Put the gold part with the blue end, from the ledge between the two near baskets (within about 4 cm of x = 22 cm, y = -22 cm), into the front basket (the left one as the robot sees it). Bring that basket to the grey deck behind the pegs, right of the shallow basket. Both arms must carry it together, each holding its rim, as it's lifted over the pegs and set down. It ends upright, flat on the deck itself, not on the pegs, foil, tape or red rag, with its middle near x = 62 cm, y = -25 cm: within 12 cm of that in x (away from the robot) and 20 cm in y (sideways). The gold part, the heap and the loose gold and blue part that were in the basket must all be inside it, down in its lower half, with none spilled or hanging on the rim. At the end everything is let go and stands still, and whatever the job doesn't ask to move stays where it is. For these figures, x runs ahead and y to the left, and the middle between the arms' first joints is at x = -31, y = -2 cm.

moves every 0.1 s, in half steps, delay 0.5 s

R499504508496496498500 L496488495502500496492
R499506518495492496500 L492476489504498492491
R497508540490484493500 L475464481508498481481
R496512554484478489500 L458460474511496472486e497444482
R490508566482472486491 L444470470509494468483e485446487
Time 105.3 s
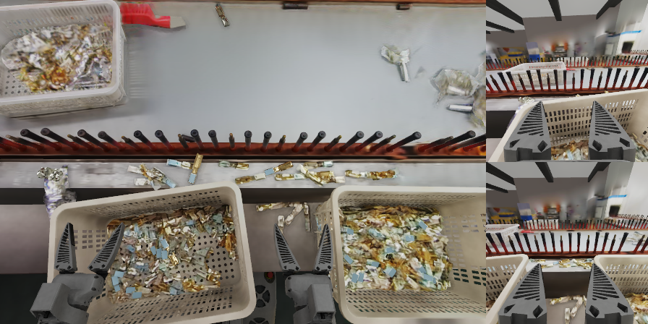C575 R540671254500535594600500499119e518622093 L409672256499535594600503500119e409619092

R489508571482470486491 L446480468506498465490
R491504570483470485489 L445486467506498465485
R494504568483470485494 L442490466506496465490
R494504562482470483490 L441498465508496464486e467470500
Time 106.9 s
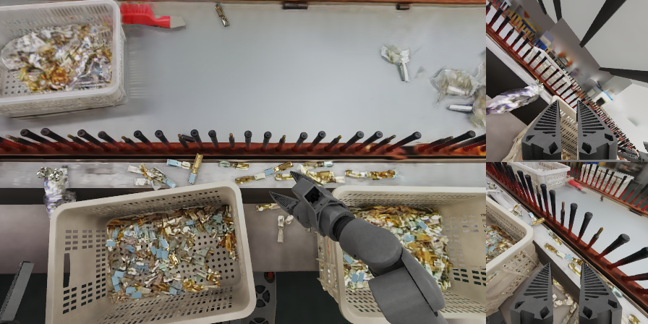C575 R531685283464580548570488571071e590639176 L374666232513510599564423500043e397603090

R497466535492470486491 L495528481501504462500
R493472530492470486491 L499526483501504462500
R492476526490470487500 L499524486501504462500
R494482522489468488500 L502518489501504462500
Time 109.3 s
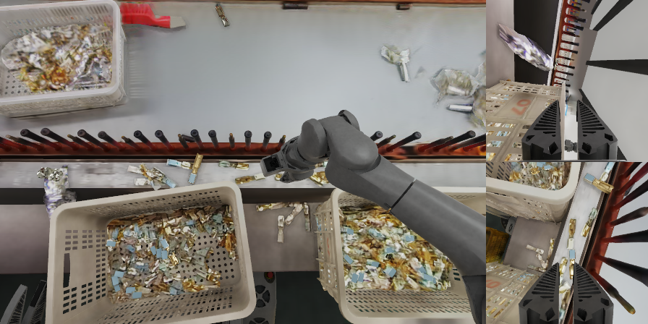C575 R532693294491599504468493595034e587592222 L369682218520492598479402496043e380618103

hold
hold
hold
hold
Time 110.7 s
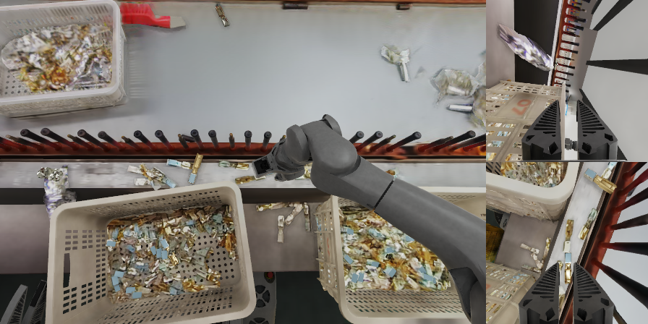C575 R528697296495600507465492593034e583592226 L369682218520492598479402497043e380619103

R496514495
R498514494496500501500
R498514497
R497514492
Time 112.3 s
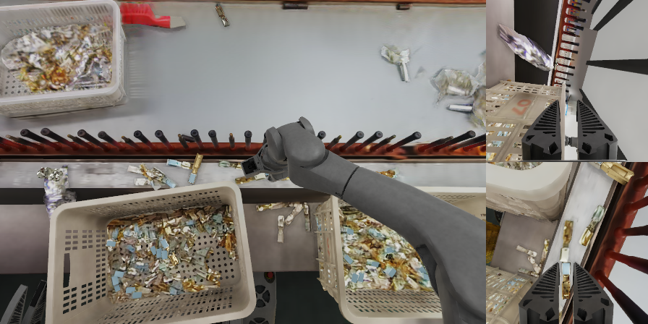C575 R524706297499600504465496594034e576593233 L369682218520492598479402497043e380619103

hold
R499500498498500501466
R499500498498500501466
R500500500500500500483
R500500500500500500483
R500500500500500500483
R500488500
R500476500
R504450499503500508490
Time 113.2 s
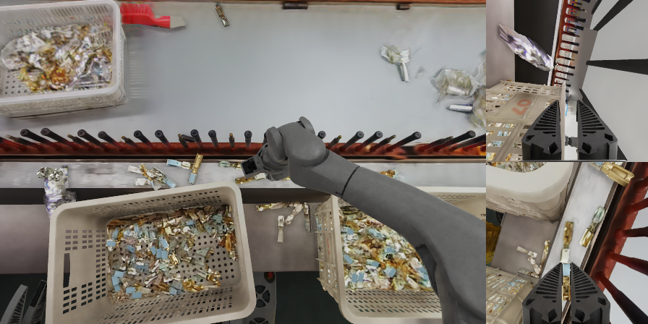C575 R524707296499600503465497594018e576593232 L369682218520492598479402497043e380619103

R507432500508500514490
R508440501508500514490
R506454505506500511490
R503474508504500505490
R501488504
R500494503
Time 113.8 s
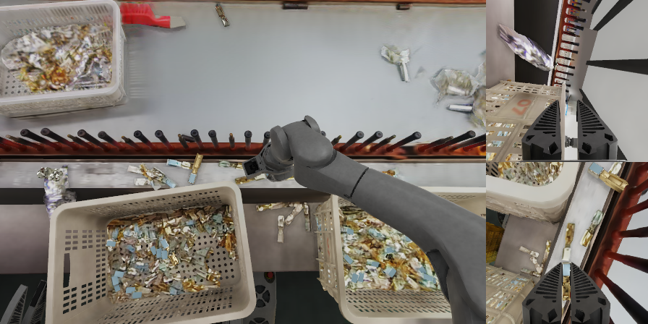C575 R524701295496600504465495593018e579591230 L369682218520492598479402497043e380619103

R501494504
R501494504
R501494504
R500496503
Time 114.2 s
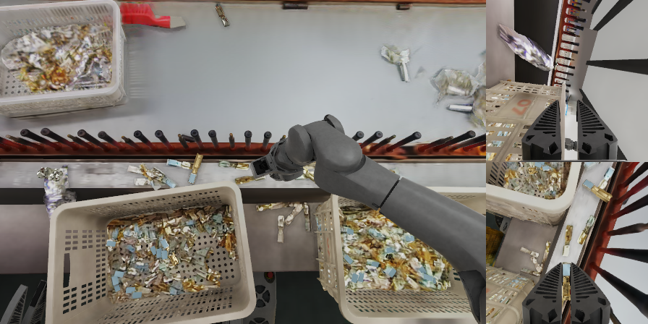C575 R525695295490599506465491593018e585589225 L369682218520492598479402497043e380619103

hold
hold
R495486496
R490474487501498502490
R475446474502496503490
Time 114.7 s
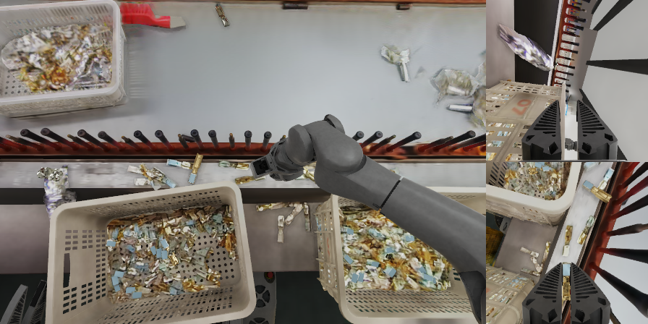C575 R525694295490599507465490593018e585588225 L369682218520492598479402497043e380619103

R462424463502494503490
R446416456504492505490
R435420451506492505490
R439442453506494505490
R444462460505496504490
R445472461505496504490
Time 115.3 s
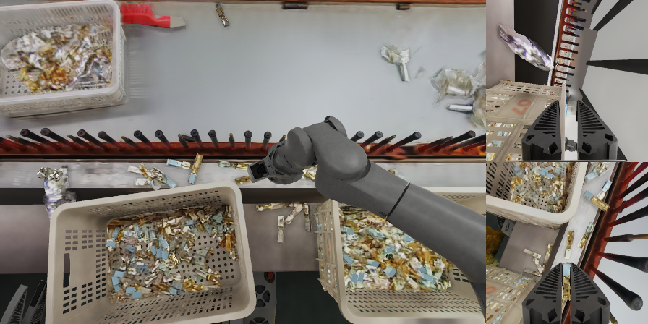C575 R522687291489599507463489592018e586585223 L369682218520492598479402497043e380619103

R465484474
R464492472503496500490
R449490463502496503490
R442492454502494503490
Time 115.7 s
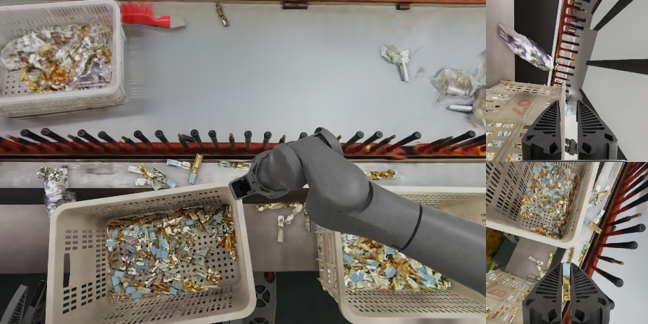C575 R510673281485598510459485590018e587579221 L369682218520492598479402497043e380619103

R461498469
R463504468501498502490
R450506460504498505490
R442510451504496505490
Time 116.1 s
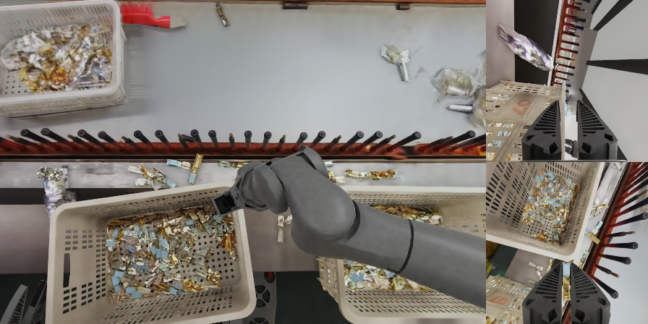C575 R501669275483598512457482588018e586577222 L369682218520492598479402497043e380619103

R463510465
R465516467501496502490
R449520463502496503490
R444526452501494504490
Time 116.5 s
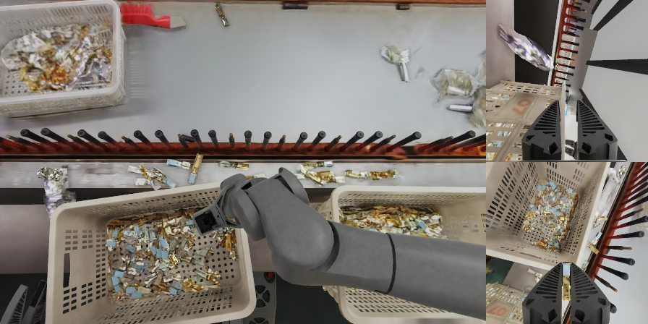C575 R491668268480597514456478587018e582576226 L369682218520492598479402497043e380619103

R463520465
R464526469501498502490
R451532469504498505490
R444542457504496505490
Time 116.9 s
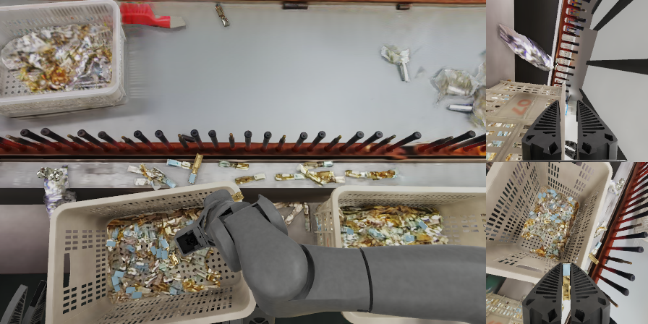C575 R482669262477596516454475585018e578577230 L369682218520492598479402497043e380619103

R465532467
R468538471500496503490
R455544477505496506490e462532519
R447554470505496506490e451538522
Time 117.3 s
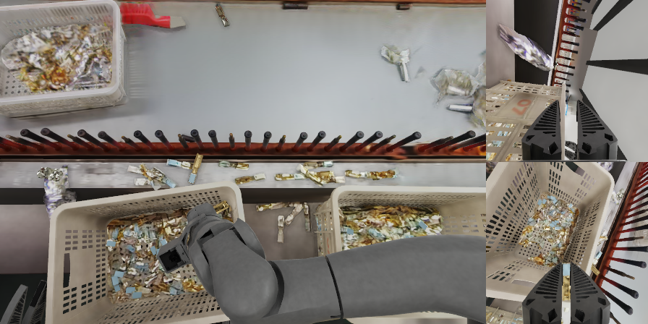C575 R472673256474595518454471584018e571581236 L369682218520492598479402497043e380619103

R467538480
R472544483502500503490
R464556489505500506490
R459566479504500505490e460542507
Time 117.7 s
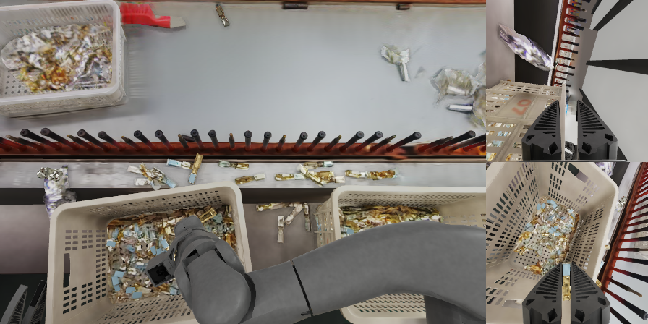C575 R464679251470593520453467582018e564589240 L369682218520492598479402497043e380619103

R473546485e469508509
R470542493504498505490
R463554501505500506490
R460568493505502506490
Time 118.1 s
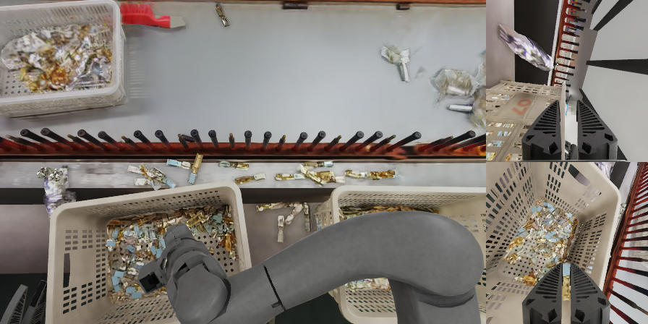C575 R455687249466591524454461580018e557596243 L369682218520492598479402497043e380619103

R473548491e471520502
R480552490502502503490e470510503
R465552507506502505490
R464566499505502504490
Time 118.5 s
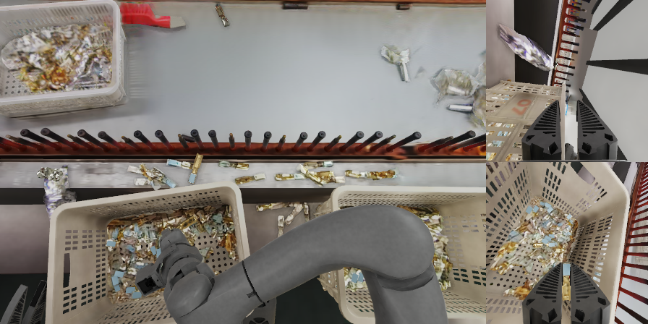C575 R449697248463589527455457578018e551602244 L369682218520492598479402497043e380619103

R474548495
R475550494501504504490
R471558502504506505490e468532491
R472564496502506503490e463530491
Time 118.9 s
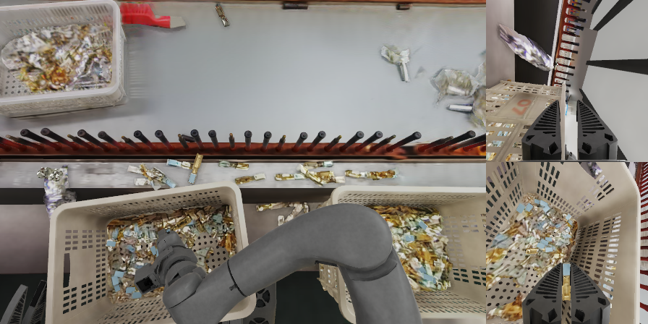C575 R443707248460586531458453578018e545609244 L369682218520492598479402497043e380619103

R472544499
R481540495501502502490
R485536497501504502490
R486532495
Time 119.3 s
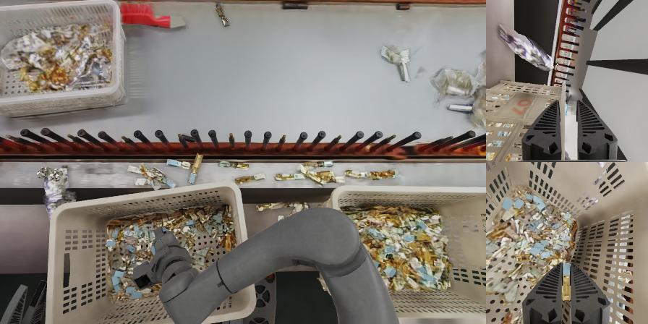C575 R437717249459584535462449577018e540618242 L369682218520492598479402497043e380619103

R489526496501502502490
R492522496
R494518495e484500499
R495516496e484496502
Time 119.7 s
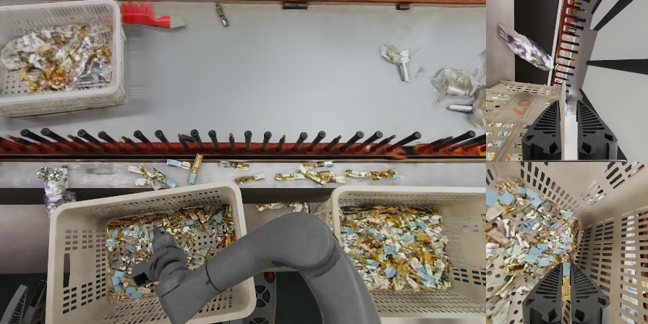C575 R433726250459583538465447577018e535623241 L369682218520492598479402497043e380619103

R494510502501502502490
R496512501
R496516495
R496512495
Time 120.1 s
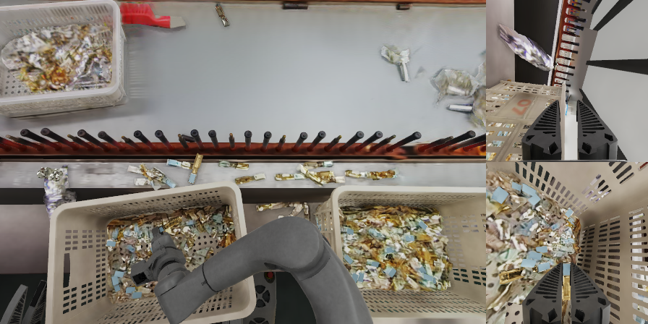C575 R431730250459582539466446577018e532626239 L369682218520492598479402497043e380619103

R499508496502500499514
R501506494500500500514
R502506496499500498513e494496502
R503506498e494494502
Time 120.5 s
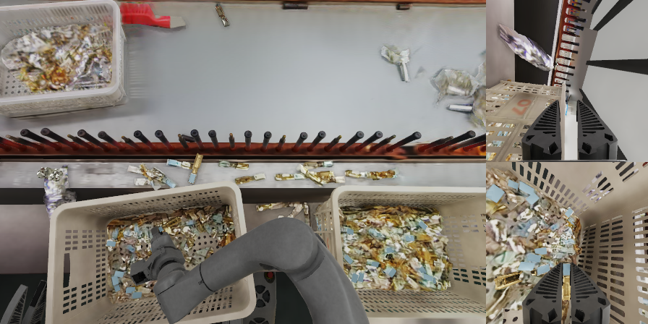C575 R429732251458582540468446577018e531627239 L369682218520492598479402497043e380619103

R502504499
R503502498
R502502499
hold
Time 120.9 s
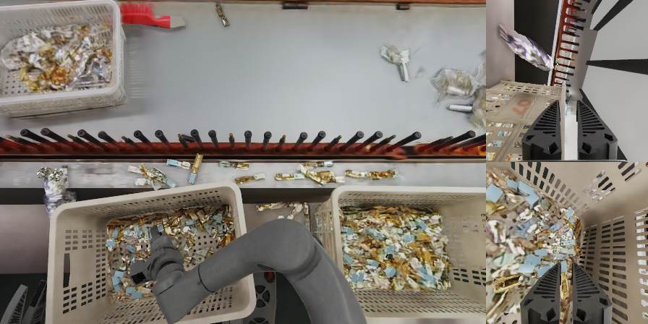C575 R429733250458582540468445577028e530627238 L369682218520492598479402497043e380619103

hold
hold
hold
R500496503502504506500
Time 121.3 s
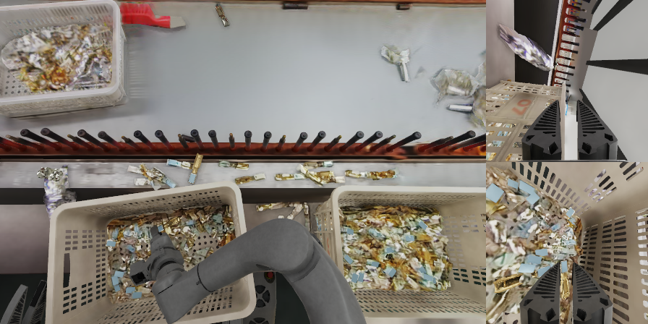C575 R429733250459582540467446577030e530627238 L369682218520492598479402497043e380619103

R499490506503506510500
R498482504501512517500
R494470512504518525500
R492466513502522529500
R494468509499524531500
R497468510497528530500e553564444
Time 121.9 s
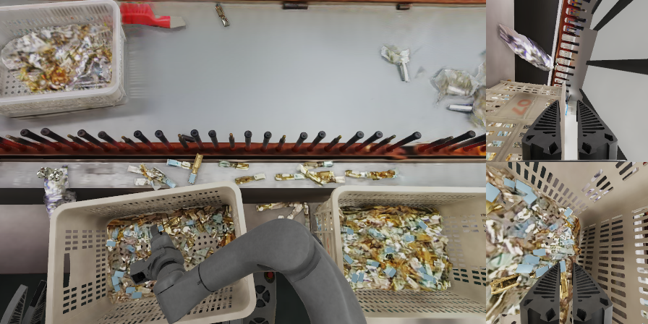C575 R429732251457580542470444577030e531628238 L369682218520492598479402497043e380619103

R500472507495530529500e548572434
R513488498489530526505
R512484499488530524505
R511480502487530522500e527558429
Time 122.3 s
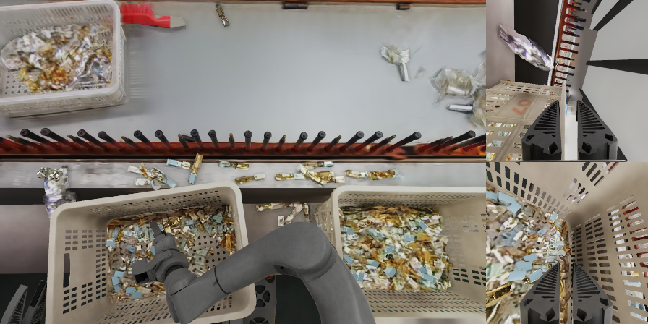C575 R428727254450571549490439578030e539634234 L369682218520492598479402497043e380619103

R512482499484530522500e524562419
R524496489482530519500
R524490492482530519500
R522482496480528520500e509552410
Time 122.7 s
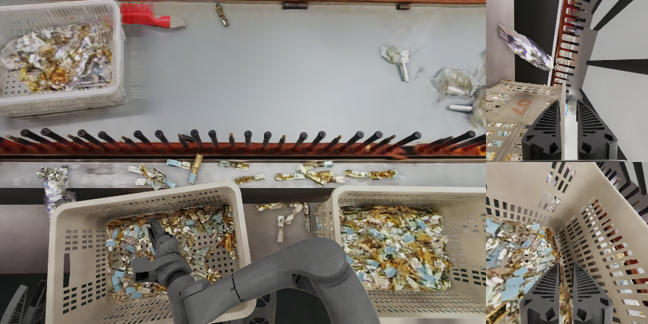C575 R428720256448563558518442580032e547645223 L369682218520492598479402497043e380619103

R527488489479528519500
R531492484476526518505
R532486489476526518505
R536480495479526519505e480538392
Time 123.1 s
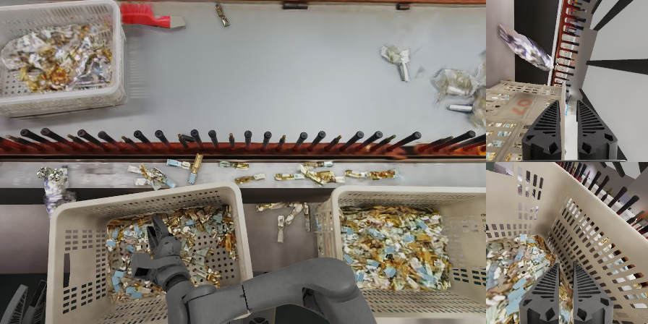C575 R430715258451561563544455578033e551655210 L369682218520492598479402497043e380619103

R535482483477526520500e474534389
R535476481476524521500
R539470485477524523500
R547462492481522525500
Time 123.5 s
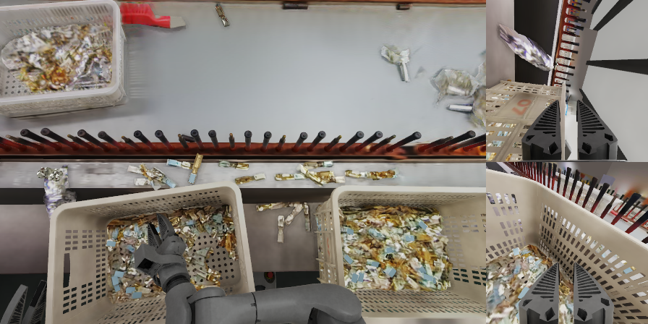C575 R435709259455562564565473571036e551663194 L369682218520492598479402497043e380619103

R548460491481522527500
R559454498483524528500e493500428
R560452492485522529500e494498426
R560452487486518531500
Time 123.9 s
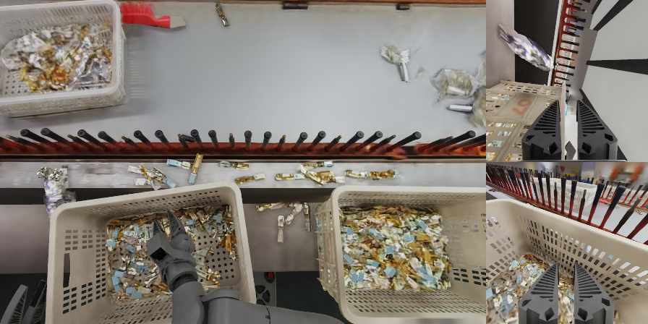C575 R443702261458565563580494560038e547669176 L369682218520492598479402497043e380619103

R566450490489518531500
R572452488491520532500
R573454484493520533500e528468398
R569464478495516529500e520460391
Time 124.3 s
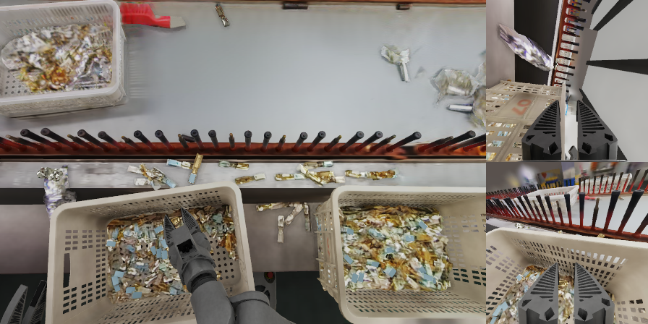C575 R455692262456564563588517545038e546669162 L369682218520492598479402497043e380619103

R561472474496514528500
R546480478497510522500
R550486477497512522500
R561478478499514526500
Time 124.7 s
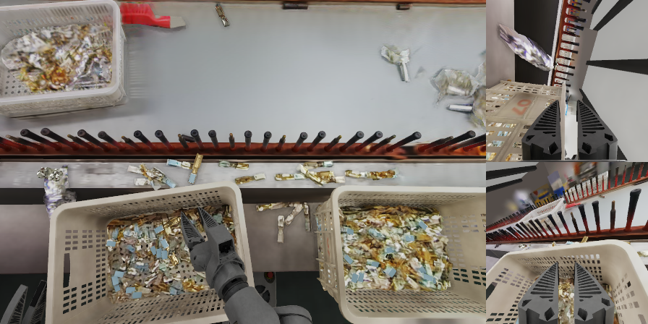C575 R469680262450556566586540530038e552666148 L369682218520492598479402497043e380619103

R554488479499512521500
R553494474499512521500
R565494473499514526500
R556502475497512520500
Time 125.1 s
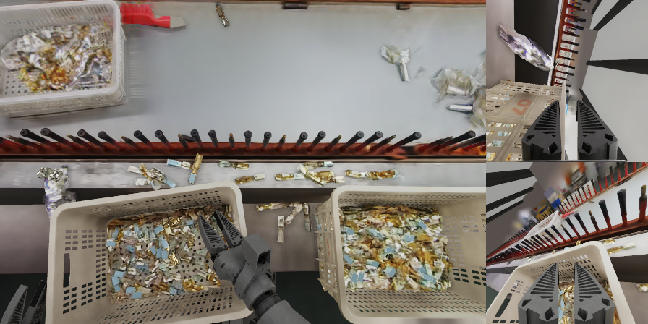C575 R481673259447547570579556522038e555657129 L369682218520492598479402497043e380619103

R558510474500514520500
R565508470504516525500
R558516474499514518500
R549526472499514518500
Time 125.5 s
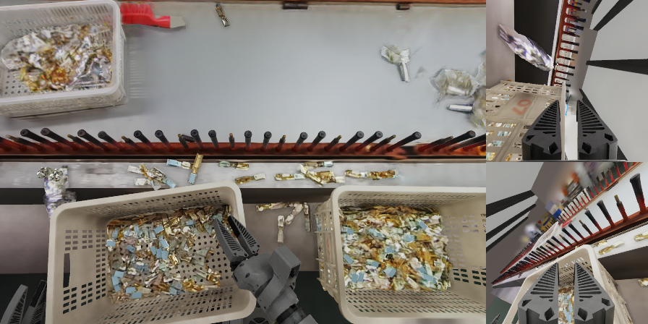C575 R491668256445536575569570517038e552646112 L369682218520492598479402497043e380619103

R545528470503514520500
R543534470502514519500
R527522482500508510500
R515524486499506506500
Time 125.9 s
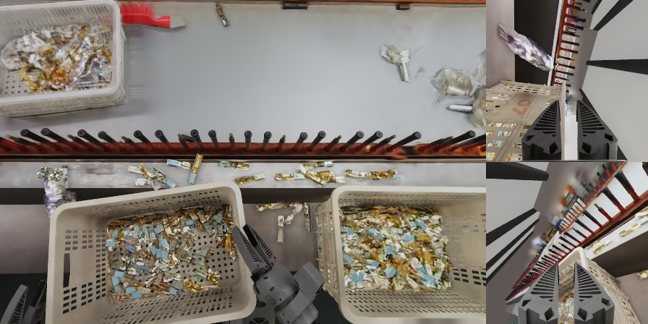C575 R502668251447526581558580513038e545635100 L369682218520492598479402497043e380619103

R510524487499506506500
R510526487498506507500
R507520490499504506500
R506518491501502504500
